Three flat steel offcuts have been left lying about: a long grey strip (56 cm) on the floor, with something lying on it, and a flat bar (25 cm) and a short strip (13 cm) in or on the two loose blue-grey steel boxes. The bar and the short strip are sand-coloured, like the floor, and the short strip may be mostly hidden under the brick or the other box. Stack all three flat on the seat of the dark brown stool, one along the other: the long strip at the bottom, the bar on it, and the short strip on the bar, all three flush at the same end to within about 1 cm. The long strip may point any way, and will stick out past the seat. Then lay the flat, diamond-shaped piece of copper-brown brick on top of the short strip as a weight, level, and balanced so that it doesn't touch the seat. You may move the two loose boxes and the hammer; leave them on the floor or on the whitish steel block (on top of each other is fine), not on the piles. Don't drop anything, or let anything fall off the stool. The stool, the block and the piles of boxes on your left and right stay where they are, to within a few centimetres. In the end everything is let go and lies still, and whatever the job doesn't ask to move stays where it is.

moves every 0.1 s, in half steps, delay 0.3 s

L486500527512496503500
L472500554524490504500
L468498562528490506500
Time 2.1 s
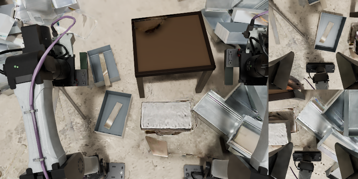C565 R569645322501589545600501495087 L435644328503588548600499494087

L452506560528482506500
L442514552526478504500
L445516540522478502500
L443516540522476504500
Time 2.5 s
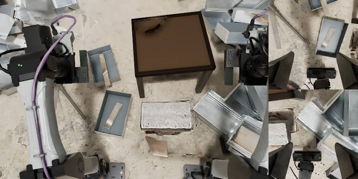C565 R569645322501589545600501495087 L433648334502586552600500496087

L441516542524474504500
L443514538522476504500
L435516539523474506494
L431518543523472508494
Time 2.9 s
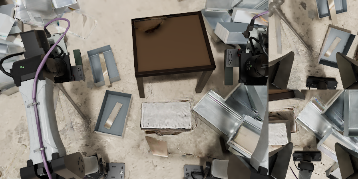C565 R569645322501589545600501495087 L426654339497584555600500505087

L435518541521474509500
L431522543521472509494
L425526547521470509494
L429530545519470507500
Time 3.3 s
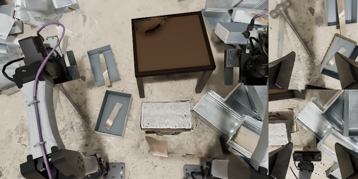C565 R569645322501589545600501495087 L417662343490580559598500517082

L425536547517470507494
L421536548517468507495
L423532546517470509500
L421532546517468509494
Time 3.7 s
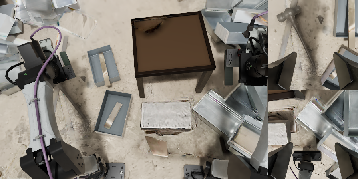C565 R569645322501589545600501495087 L409668347482577561596500528076

L419534546519466509494
L419532544519468509500
L419540542515468509495
L419544540513468509495
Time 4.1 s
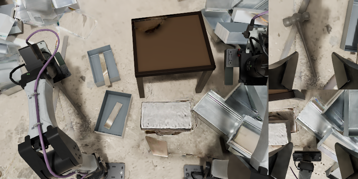C565 R569645322501589545600501495087 L399676353473574561591500541067

L423544540513468509500
L430548533511472507500
L438544526509476507500
L446536524509480507500
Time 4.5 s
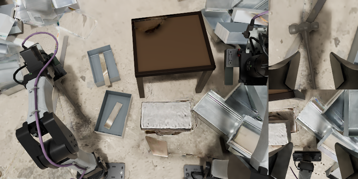C565 R569645322501589545600501495087 L390685358464572560586500552061

L455526517506484506500
L467522510504486506500
L474522504502488504500
L478520502500490504500
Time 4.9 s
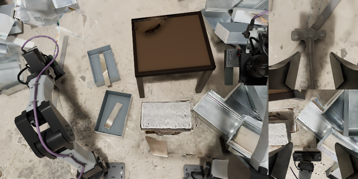C565 R569645322501589545600501495087 L384693361459571557581500558061

L480524499500492502500
L482524497498492502500
L482524497498492502500
L482522497498492502500
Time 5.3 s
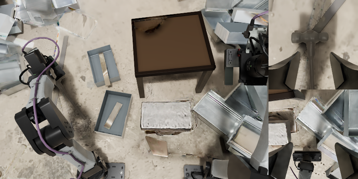C565 R569645322501589545600501495087 L382696362457571556580500560061

L482520497498492502500
L484514497500492502500
L484510497500492502500
L482506497500492504500
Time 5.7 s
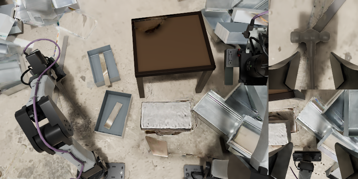C565 R569645322501589545600501495087 L382699362458572555580500561061

L482506497502492504500
L482506497500492504500
L482506497500492504500
L484504499500494502500
L490500501
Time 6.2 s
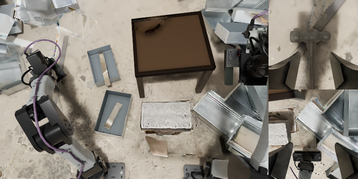C565 R569645322501589545600501495087 L382701361458573555579500561061

L494498502
L498494504
L498494504
L500496504
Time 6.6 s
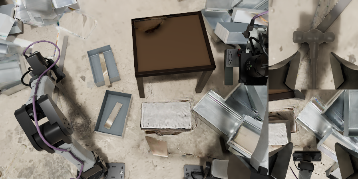C565 R569645322501589545600501495087 L380702361456573553578501563061

L500496504
L500496504
L500496504
L500496504
L500496504
L500496504
L500496504
L500496504
L500496502
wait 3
L497508508506500504495
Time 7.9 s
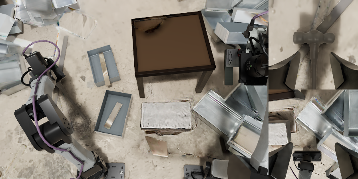C565 R569645322501589545600501495087 L380701361455572553577501563061

L491520517513500507495
L495542508508500505492
L503566492502500500495
L509564483
L511554481496500498500
L509544483
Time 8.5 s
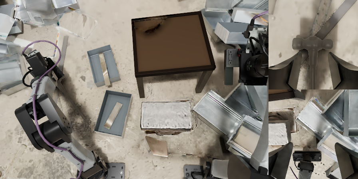C565 R569645322501589545600501495087 L378703364453568557577500563053

L507540485
L509544483496500496495
L509542481494500496495
L511542479494500496500
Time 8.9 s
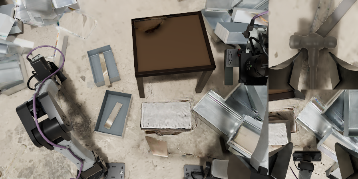C565 R569645322501589545600501495087 L379708362454568556577500563052

L511536479494500496500
L511538479494500496500
L512538477494500496500
L512542475492500495500
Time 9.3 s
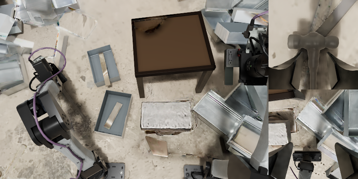C565 R569645322501589545600501495087 L379711362454568556577500563047

L512538475492500495500
L511532479494500496500
L511528479494500496500
L511526479494500496500
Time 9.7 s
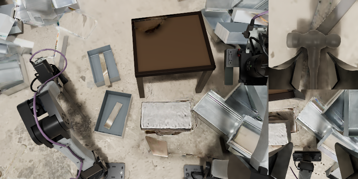C565 R569645322501589545600501495087 L379713362454569556577500563047

L511526479494500496500
L511526479494500496500
L509522483494500496500
L503512490
L502504496
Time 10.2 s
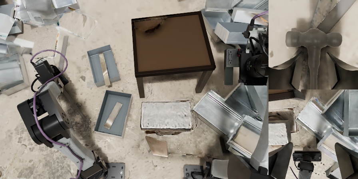C565 R569645322501589545600501495087 L380714361454570555577501563047

L502502496
L502504496
L500502498
hold
hold
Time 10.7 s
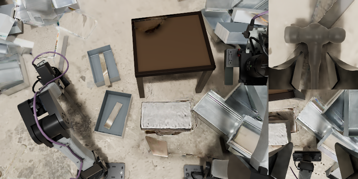C565 R569645322501589545600501495087 L381717359455572554577501563047

L500500500500500500460
L500500500500500500460
L500500500500500500471
L498500498500500500475
L498500498500500502475
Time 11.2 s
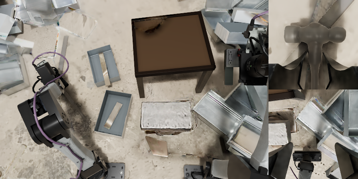C565 R569645322501589545600501495087 L381717359455572554577501563028

L498500498500500502475
L498476498
L498450498
L519440481500506500490
L539430461500512500490
L543428457500514500490
L553426454504522504490
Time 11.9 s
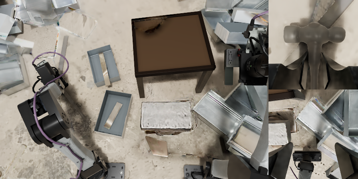C565 R569645322501589545600501495087 L381717359455572554577501563026

L557428462510528505490
L562424466517532507490
L543420491519526509490
L542424497521528511490
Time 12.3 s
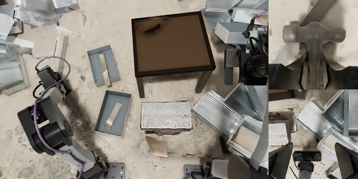C565 R569645322501589545600501495087 L388717348461577550580502560026

L542426501525532512490
L552428494527534512490
L543428507527532512490
L537428517529530512490
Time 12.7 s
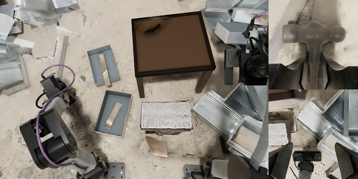C565 R569645322501589545600501495087 L396717337467580550585502553026

L532428524531526512490
L532426524533524514490
L523426534533522514490
L511434545531518514490
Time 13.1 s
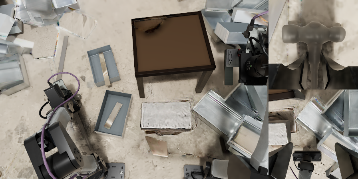C565 R569645322501589545600501495087 L403717330472581552589501545026

L502440554531516512490
L498440556531514512490
L498446556531514512490
L498452556531514512490
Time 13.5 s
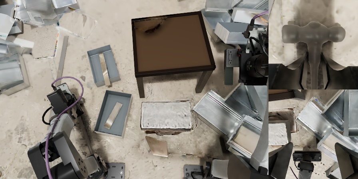C565 R569645322501589545600501495087 L407717326475580554591501541026

L500458554529514510490
L502462552527514510490
L502466550525514508490
L502466550525514508490
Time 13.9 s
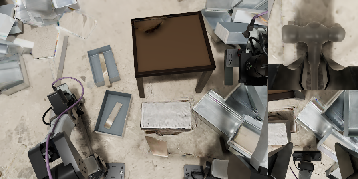C565 R569645322501589545600501495087 L407717326474579555591501541026

L502464550525514508490
L502464550525514508490
L502464550525514508490
L502464550525514508490
